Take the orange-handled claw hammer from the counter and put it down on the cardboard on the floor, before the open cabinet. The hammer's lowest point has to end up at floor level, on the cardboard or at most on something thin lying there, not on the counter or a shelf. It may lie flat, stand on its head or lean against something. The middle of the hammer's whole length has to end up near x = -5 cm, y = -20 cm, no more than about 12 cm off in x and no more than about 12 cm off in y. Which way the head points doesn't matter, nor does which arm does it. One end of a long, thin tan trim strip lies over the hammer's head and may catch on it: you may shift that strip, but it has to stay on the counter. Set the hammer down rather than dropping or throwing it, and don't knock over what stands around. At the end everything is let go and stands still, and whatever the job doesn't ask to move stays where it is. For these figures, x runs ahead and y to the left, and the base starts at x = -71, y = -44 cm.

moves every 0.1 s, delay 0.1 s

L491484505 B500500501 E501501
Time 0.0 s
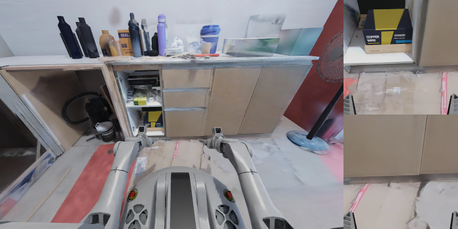C533 R565661408500565576600502499118e553601262 L456658412503563578600500496119e439601265 E500533

L482468509500502501500
L474451514500503502500
L472446514500503503500
L472442513500503504500
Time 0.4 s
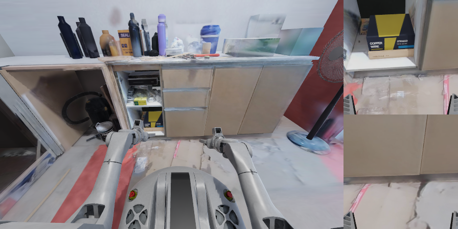C533 R565661408500565576600502499118e553601262 L450646415504564577600501493119e433598270 E500533

L474441511500504504500
L474440509500505504500
L474439507500506505500
L476438504499506505500
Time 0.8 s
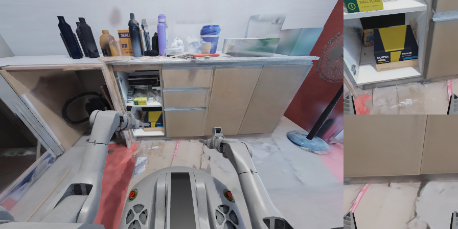C533 R565661408500565576600502499118e553601262 L442625419508565576599505486119e421589280 E500533

L471438501498505507500e418416514
L469432495497506508500e423404513
L462419492497506510500e428392509
L463433493498504508500e446410504
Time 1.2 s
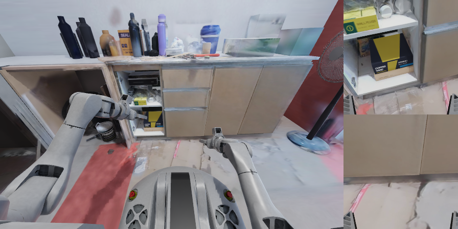C533 R565661408500565576600502499118e553601262 L440609419512566574597509476119e402571284 E500533

L462429491499503509500e458414499
L465427492500504509500e470419496
L474428491501506508500
L481431488500507507500
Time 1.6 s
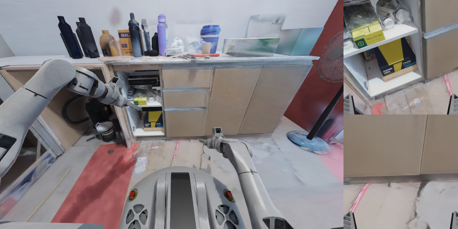C533 R565661408500565576600502499118e553601262 L432586414512569571593517467119e388540285 E500533

L487432485500507507500e490427486
L489426485502507507500
L492420485503507506500
L495422482503508507500
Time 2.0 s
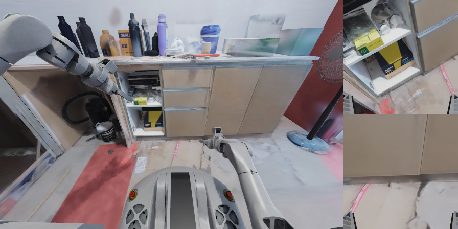C533 R565661408500565576600502499118e553601262 L430567406514574566586523455119e384515281 E500533

L498419478503508507500e503435474
L501413474503509507500e506435470
L501431481504506505500e505452475
L503427476503507505500e508451471
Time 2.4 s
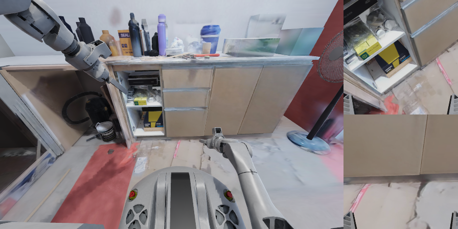C533 R565661408500565576600502499118e553601262 L430551399515577563580528447119e386496275 E500533

L507422473503509506500
L511420471504510506500
L512425470503509506500
L513438468501509507500
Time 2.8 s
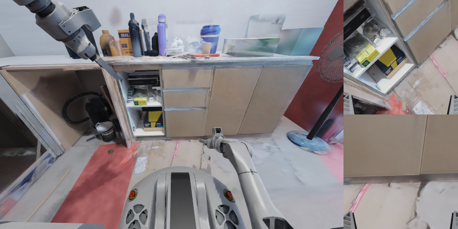C533 R565661408500565576600502499118e553601262 L432528387516578560571533438119e389479266 E500533

L514442466501509507500
L516445465501509506500
L516446465501509506500e523466468
L514453469501508506500e525468469
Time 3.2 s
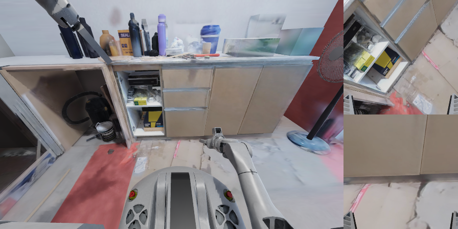C533 R565661408500565576600502499118e553601262 L438508371517581556558537428119e396466255 E500533

L513454472502507505500
L508473484501503503500
L502489496
hold
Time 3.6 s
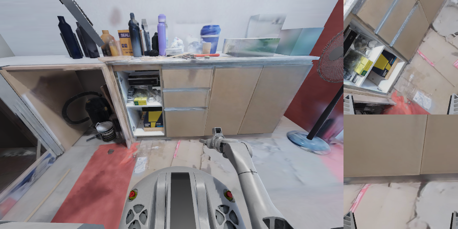C533 R565661408500565576600502499118e553601262 L441497364517581556552541425119e402459248 E500533

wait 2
B505501496
B510502492
B515502489
B519503487
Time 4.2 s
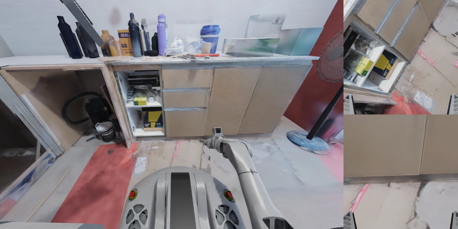C533 R565661408500565576600502499118e553601262 L441496364516581556552541425119e402459249 E500533

B521504486
B522505486
B522506486
B522506486
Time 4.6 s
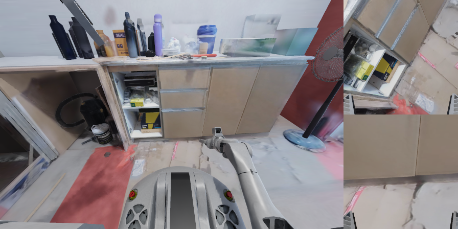C533 R565661408500565576600502499118e553601262 L441496364516581556552541425119e402459248 E500533

B522506486
B522506485
B522506486
B522506486
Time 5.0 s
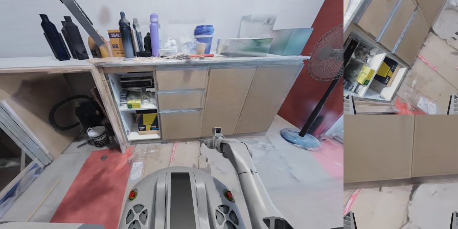C533 R565661408500565576600502499118e553601262 L441496364516581556552541425119e402459248 E500533

B522506486
B522506485
B522506485
B522506485
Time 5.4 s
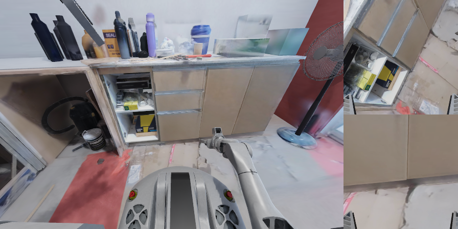C533 R565661408500565576600502499118e553601262 L441496364516581556552541425119e402459248 E500533

B522506486
B522506486
B522506486
B522506486
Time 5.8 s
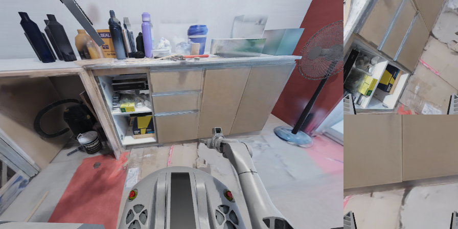C533 R565661408500565576600502499118e553601262 L441496364516581556552541425119e402459248 E500533

B522506485
B522506485
B522506485
B522506486
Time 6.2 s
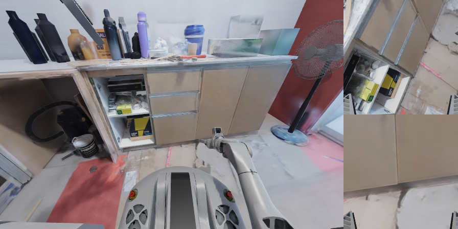C533 R565661408500565576600502499118e553601262 L441496364516581556552541425119e402459248 E500533

B522506486
B522507486
B522507486
B522507485
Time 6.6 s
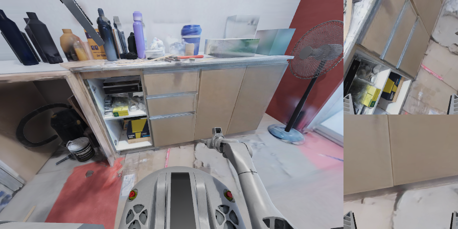C533 R565661408500565576600502499118e553601262 L441496364516581556552541425119e402459248 E500533

B522506485
B522506485
B522506486
B522506486
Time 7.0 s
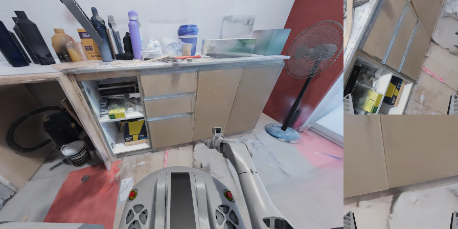C533 R565661408500565576600502499118e553601262 L441496364516581556552541425119e402459248 E500533

B522506486
B522506486
B522506485
B522506485
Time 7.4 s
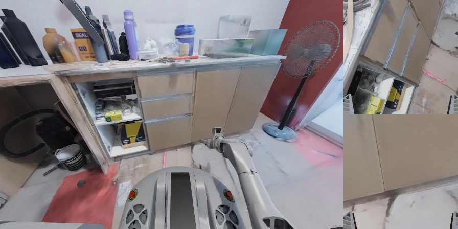C533 R565661408500565576600502499118e553601262 L441496364516581556552541425119e402459248 E500533

B522505486
B522505486
B522505486
B522505486
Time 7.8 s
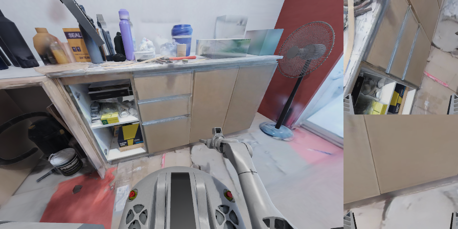C533 R565661408500565576600502499118e553601262 L441496364516581556552541425119e402459248 E500533

B522504485
B522504485
B522504485
B522503486
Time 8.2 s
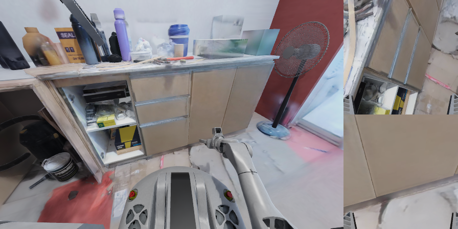C533 R565661408500565576600502499118e553601262 L441496364516581556552541425119e402459248 E500533

B523503486
B523502486
B523502486
B523502485
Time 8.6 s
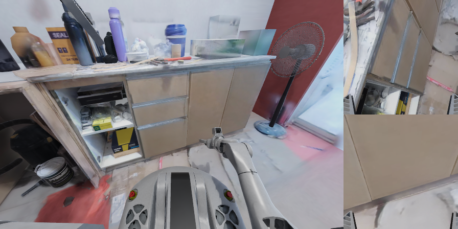C533 R565661408500565576600502499118e553601262 L441496364516581556552541425119e402459248 E500533

B523502486
B523503486
B523503486
B523503485
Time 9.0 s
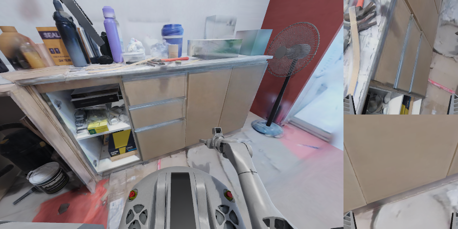C533 R565661408500565576600502499118e553601262 L441496364516581556552541425119e402459248 E500533

B523502485
B523502485
B523502486
B523502486
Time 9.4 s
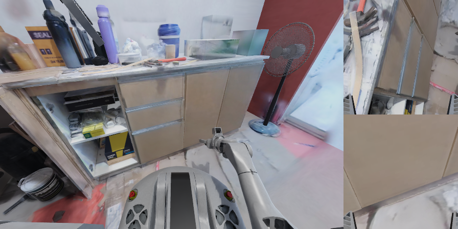C533 R565661408500565576600502499118e553601262 L441496364516581556552541425119e402459248 E500533

B523503486
B523503486
B523503485
B523502485
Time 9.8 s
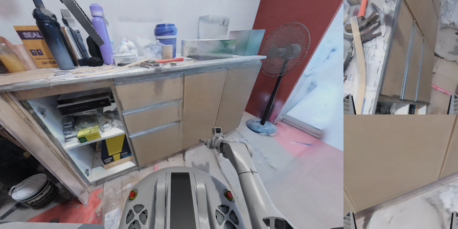C533 R565661408500565576600502499118e553601262 L441496364516581556552541425119e402459248 E500533

B523502485
B523502486
B523503486
B523503486
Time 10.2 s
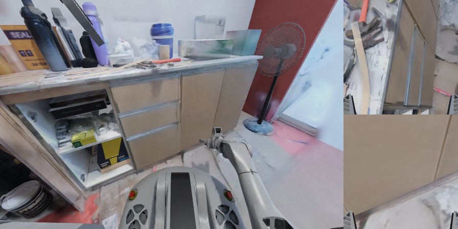C533 R565661408500565576600502499118e553601262 L441496364516581556552541425119e402459248 E500533

B523503486
B523503486
B523502486
B523502486
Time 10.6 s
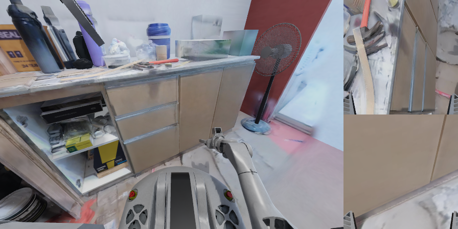C533 R565661408500565576600502499118e553601262 L441496364516581556552541425119e402459248 E500533

B523502485
B523503485
B523503485
B523503486
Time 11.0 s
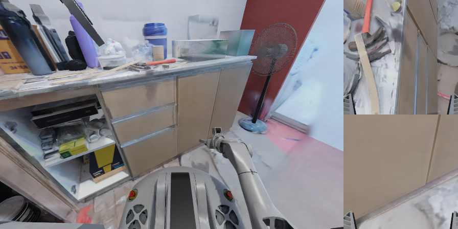C533 R565661408500565576600502499118e553601262 L441496364516581556552541425119e402459248 E500533

B523503486
B523503486
B523503486
B523503486
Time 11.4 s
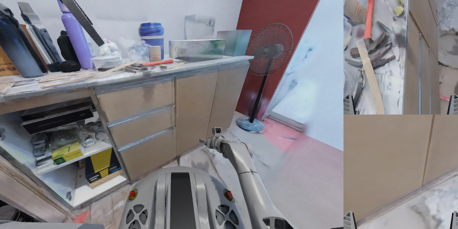C533 R565661408500565576600502499118e553601262 L441496364516581556552541425119e402459248 E500533

B523503486
B523503485
B523503485
B523503486
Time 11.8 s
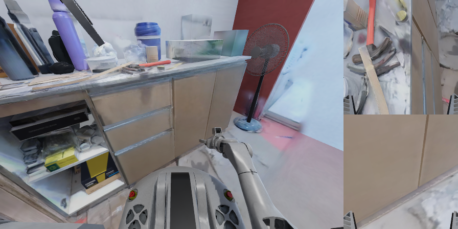C533 R565661408500565576600502499118e553601262 L441496364516581556552541425119e402459248 E500533

B523503486
B524503486
B524503486
B524503485
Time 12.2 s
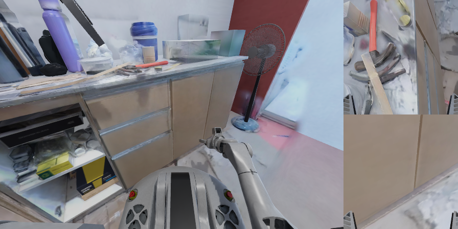C533 R565661408500565576600502499118e553601262 L441496364516581556552541425119e402459248 E500533

B523503485
B523503485
B523503486
B523503486
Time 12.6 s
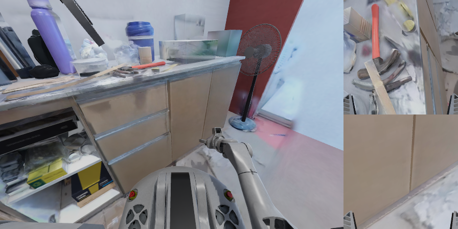C533 R565661408500565576600502499118e553601262 L441496364516581556552541425119e402459248 E500533

B523503486
B523503486
B523503485
B523503485
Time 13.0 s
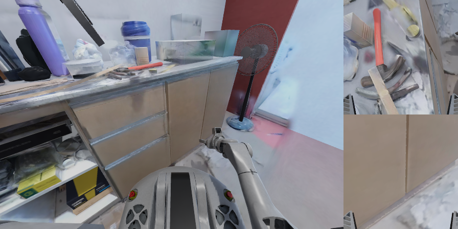C533 R565661408500565576600502499118e553601262 L441496364516581556552541425119e402459248 E500533

B524503486
B524503486
B524503486
B524503486
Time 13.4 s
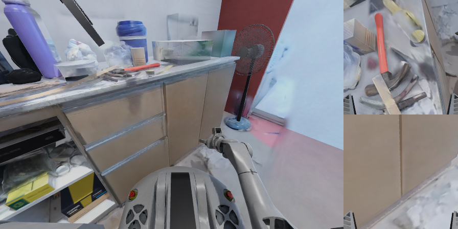C533 R565661408500565576600502499118e553601262 L441496364516581556552541425119e402459248 E500533

B523503485
B523503485
B523503486
B518502490
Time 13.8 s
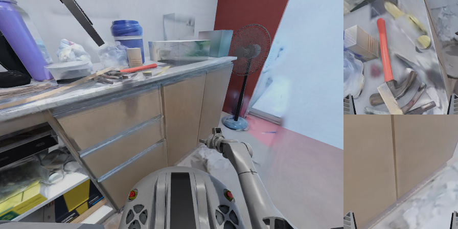C533 R565661408500565576600502499118e553601261 L441496364516581556552541425119e402459248 E500533

B513502494
B509501497
B506500499
hold
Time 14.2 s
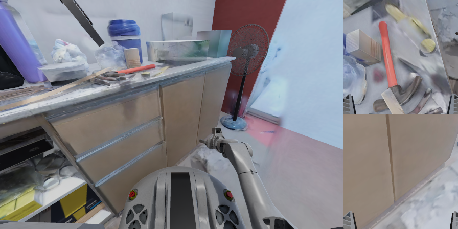C533 R565661408500565576600502499118e553601261 L441496364516581556552541425119e402459248 E500533

hold
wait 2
L501505511499499499460
L502511522498497498460
L504521534495495496460
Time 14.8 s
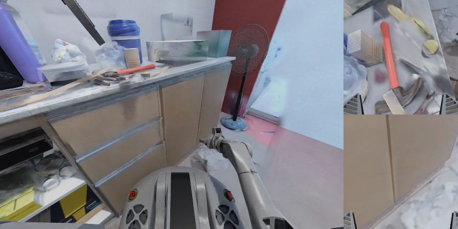C533 R565661408500565576600502499118e553601262 L441497367516581556553540426087e403458251 E500533

L504527541494494495476e520490536
L502533544493493495484e522491538
L502531544495493496500
L505536540494493496500
